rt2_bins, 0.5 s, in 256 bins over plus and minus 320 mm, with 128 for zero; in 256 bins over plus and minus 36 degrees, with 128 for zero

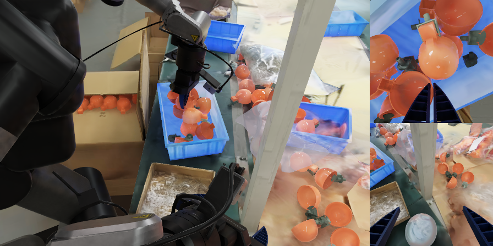R 241 -405 259, 74 33 -59, 41 -91 0, 102. L 403 120 86, -16 -1 -99, -77 -62 13, 4. Camera 14 -645 774, 34 66 -67, 89 -46 0

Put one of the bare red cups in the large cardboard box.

0 128 128 128 128 128 128 0 130 128 142 128 128 128 255
